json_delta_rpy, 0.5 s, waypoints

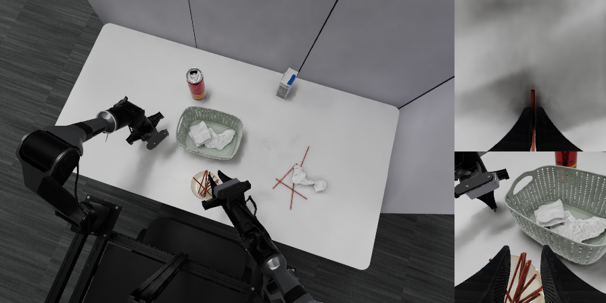R 226 -33 163, 56 70 -45, 68 -69 -22, 24. L 312 250 12, 1 0 -100, -88 48 -1, 2. Camera 147 -100 945, 20 7 -98, 32 -95 0

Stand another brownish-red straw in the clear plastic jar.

{"right": {"position": {"x": 47.1, "y": -109.8, "z": -46.2}, "rotation": {"roll": -31.8, "pitch": 15.3, "yaw": -10.7}, "grip": 0.77}, "left": {"position": {"x": 27.3, "y": -49.3, "z": 75.7}, "rotation": {"roll": -8.2, "pitch": -8.8, "yaw": 21.6}, "grip": 0.00}}
